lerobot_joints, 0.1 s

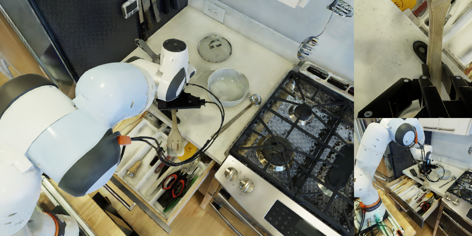R joints -28 32 32 -113 -25 136 -27, 596 31 85, -4 -1 -100, -72 69 3, 22. Camera 232 -321 979, 34 31 -89, 68 -74 0
{"j1.pos": -27.5, "j2.pos": 31.9, "j3.pos": 31.9, "j4.pos": -113.3, "j5.pos": -25.5, "j6.pos": 136.4, "j7.pos": -26.7, "grip.pos": 25}

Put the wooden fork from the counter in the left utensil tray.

{"j1.pos": -25.2, "j2.pos": 27.4, "j3.pos": 30.9, "j4.pos": -119.6, "j5.pos": -23.9, "j6.pos": 137.8, "j7.pos": -13.7, "grip.pos": 0}
